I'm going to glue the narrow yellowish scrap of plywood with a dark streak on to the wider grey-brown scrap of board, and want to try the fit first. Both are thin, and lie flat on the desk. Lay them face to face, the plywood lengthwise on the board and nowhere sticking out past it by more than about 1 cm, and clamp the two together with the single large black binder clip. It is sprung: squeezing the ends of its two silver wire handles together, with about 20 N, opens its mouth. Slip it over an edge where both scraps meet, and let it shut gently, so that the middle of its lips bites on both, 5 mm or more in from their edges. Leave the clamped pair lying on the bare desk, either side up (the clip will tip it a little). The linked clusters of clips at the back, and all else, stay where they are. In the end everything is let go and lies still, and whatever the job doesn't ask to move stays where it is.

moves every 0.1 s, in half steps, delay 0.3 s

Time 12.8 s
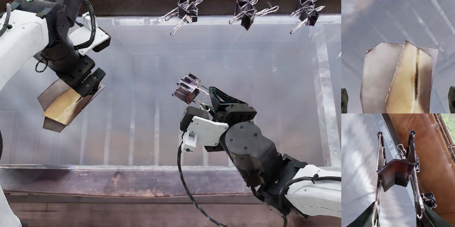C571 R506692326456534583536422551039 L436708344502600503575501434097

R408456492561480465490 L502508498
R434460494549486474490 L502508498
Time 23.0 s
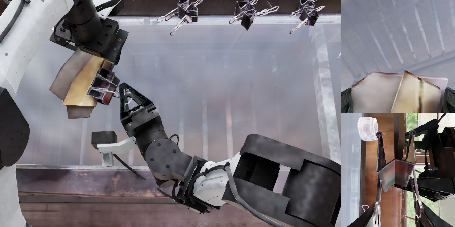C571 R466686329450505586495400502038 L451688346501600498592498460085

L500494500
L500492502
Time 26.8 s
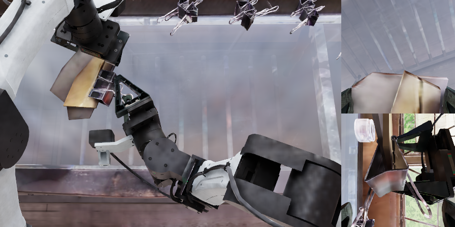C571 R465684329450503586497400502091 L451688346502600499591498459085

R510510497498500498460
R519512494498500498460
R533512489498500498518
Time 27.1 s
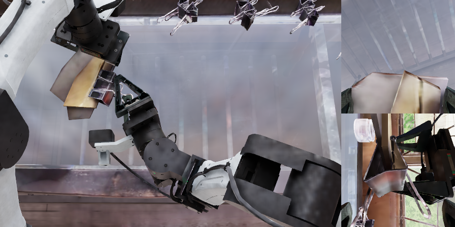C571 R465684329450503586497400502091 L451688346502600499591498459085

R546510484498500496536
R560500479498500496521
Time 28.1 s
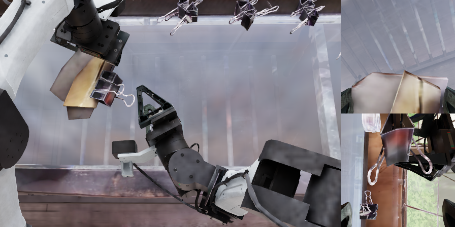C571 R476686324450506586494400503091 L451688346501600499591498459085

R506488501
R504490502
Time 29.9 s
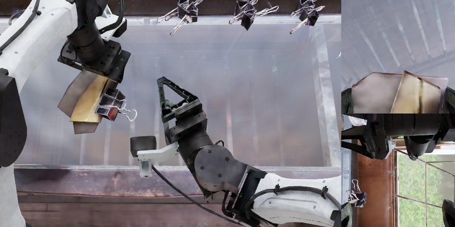C571 R486672321449508586496400507091 L450705343506600494591492460085

R500520500497500492500 L503540510
R500518500497500494500 L501532506498500496514
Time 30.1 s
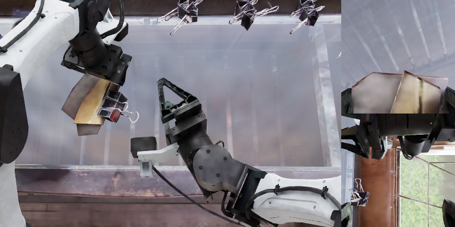C571 R486673321449510586495400508091 L451709344507600495591491460085

R498514500 L500528502498500498513
R498510500 L498526500496500498510
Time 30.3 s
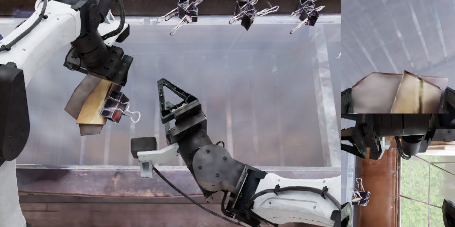C571 R486674321450511586494401509091 L451712345509599496591490459085

R498508500 L498524500
R498506500 L498520498
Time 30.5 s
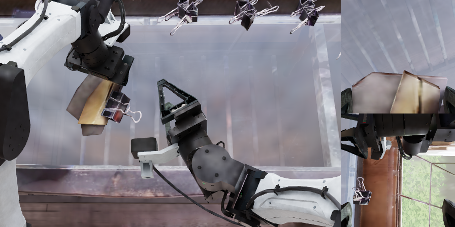C571 R486675321450512586492401509091 L452713346510599496591490459092

R498504500 L496514498
L496498500
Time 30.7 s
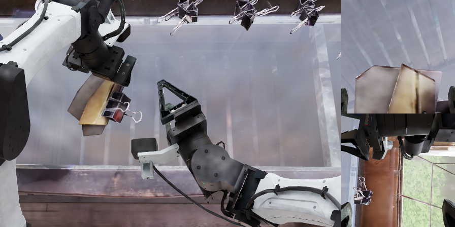C571 R486675321450512586492401510091 L452713346510599497591490459097

L498482500
L498454500
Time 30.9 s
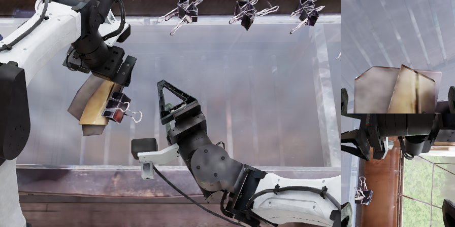C571 R486676321450513586491401510091 L452714346510599496591489459097

L500426502
L498406500
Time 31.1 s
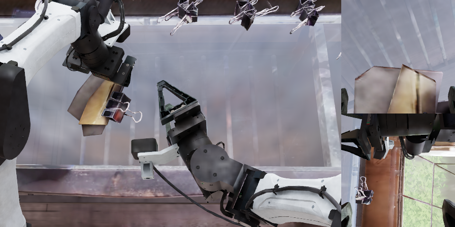C571 R486676321450513586491401510091 L452714346510599496591489459097

L496396496
L495408489
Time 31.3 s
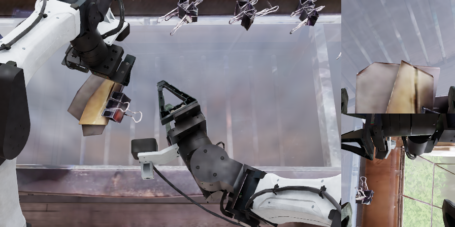C571 R486676321450513586491401510091 L452711346510599495591489460097

L495420488
L493446487
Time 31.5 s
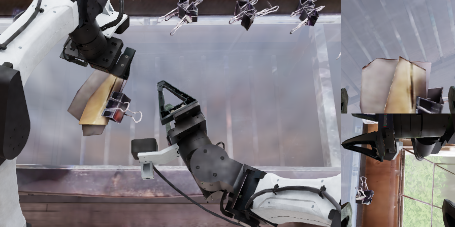C571 R486676321450513586491401510091 L452706347510599495591489459097

L495464489
L497474492
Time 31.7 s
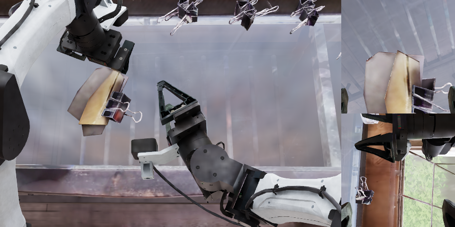C571 R486676321450513586491401510091 L452700347510599495591489459097

L498476498
L498476500
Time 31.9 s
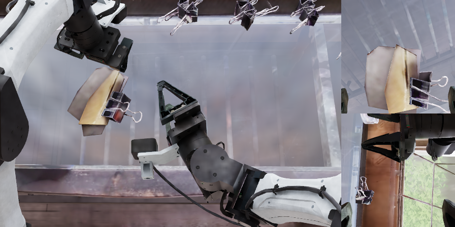C571 R486676321450513586491401510091 L452697346510599494591489460097

L500476502
L500476502
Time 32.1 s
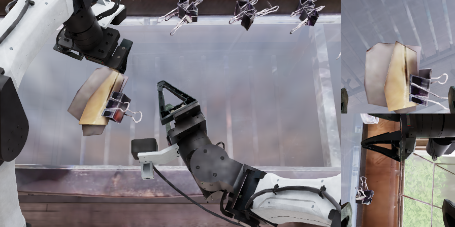C571 R486676321450513586491401510091 L452697346509599493591489460097

L500480504
L500488502
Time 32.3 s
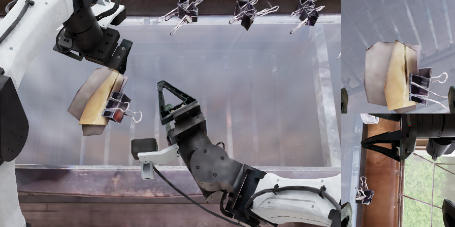C571 R486676321450513586491401510091 L452697345509599492591488460097

hold
hold
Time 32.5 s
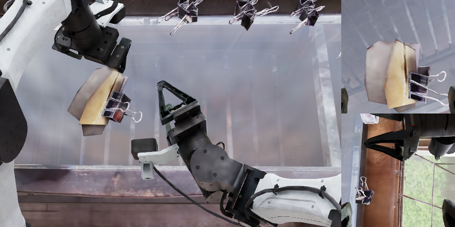C571 R486676321450513586491401510091 L452695346510599494591488460097

L500504500
L500504500
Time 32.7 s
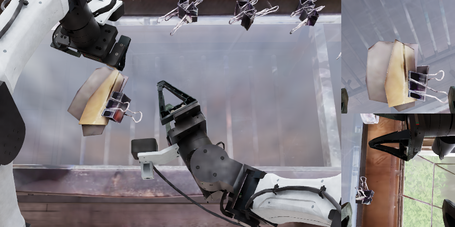C571 R486676321450513586491401510091 L452694346511599495591488459097

L500504500
L500504500
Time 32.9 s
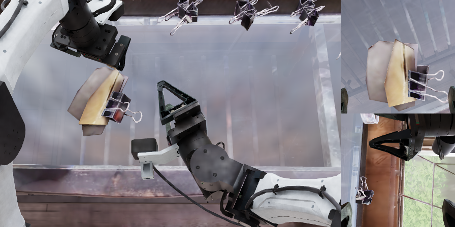C571 R486676321450513586491401510091 L452693346511599495591488459097

L500504500
L500504500
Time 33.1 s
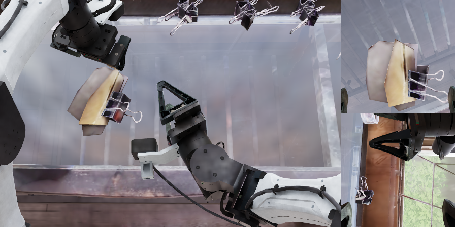C571 R486676321450513586491401510091 L452693346511599495591488459097

hold
hold
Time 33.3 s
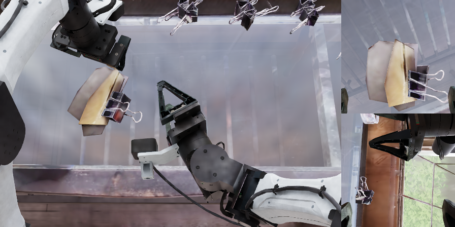C571 R486676321450513586491401510091 L452693346511599495591488459097

hold
hold
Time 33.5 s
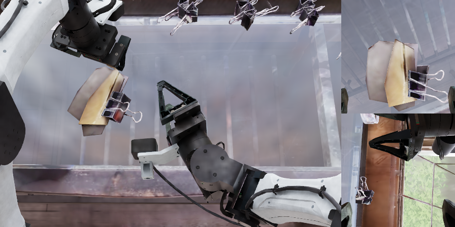C571 R486676321450513586491401510091 L452693346511599495591488459097

hold
hold
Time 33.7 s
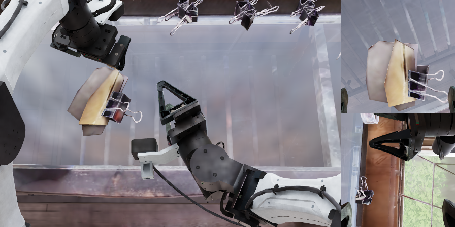C571 R486676321450513586491401510091 L452693346511599495591488459097

hold
hold
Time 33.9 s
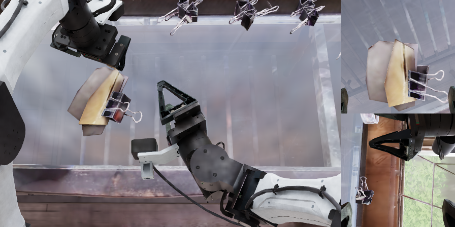C571 R486676321450513586491401510091 L452693346511599495591488459097

done
